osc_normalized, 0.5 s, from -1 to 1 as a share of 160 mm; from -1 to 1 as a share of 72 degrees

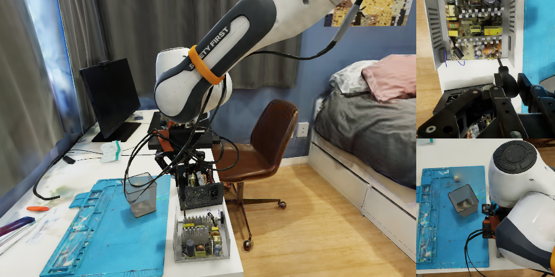R 535 292 165, -1 1 -100, 40 92 1, 20. Camera -1 456 535, 83 -38 -40, -43 -90 -2

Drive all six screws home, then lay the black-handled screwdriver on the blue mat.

[-0.001, 0.001, 0.003, 0.000, 0.000, 0.000, 0.99]
